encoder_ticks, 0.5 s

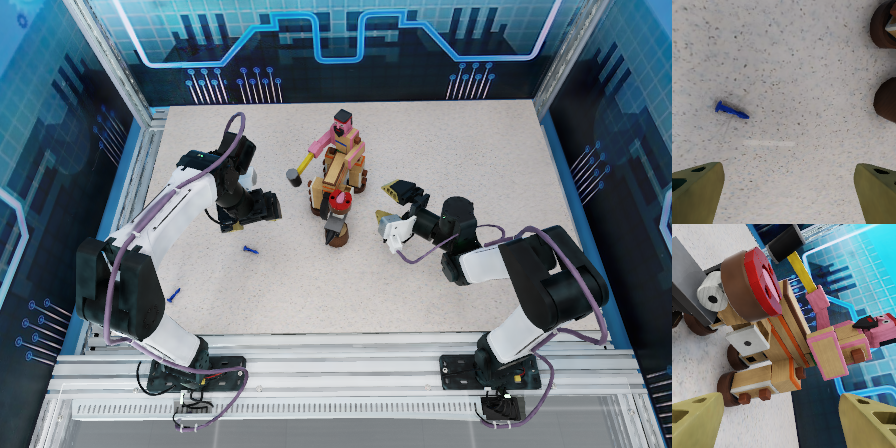R joints 19 92 23 60 -31 -74, 339 -95 143, 62 77 -13, 37 -15 92, 64. L joints -19 90 73 -61 8 -28, 299 184 133, 14 -18 -97, 15 -97 20, 72. Camera -165 -2 933, 49 1 -87, -1 -100 -2
2260,3096,2313,2734,1693,1212,64,1832,3076,2879,1354,2134,1728,72

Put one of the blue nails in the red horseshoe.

2272,3113,2326,2785,1718,1141,64,1917,3148,2886,1305,2208,1543,72
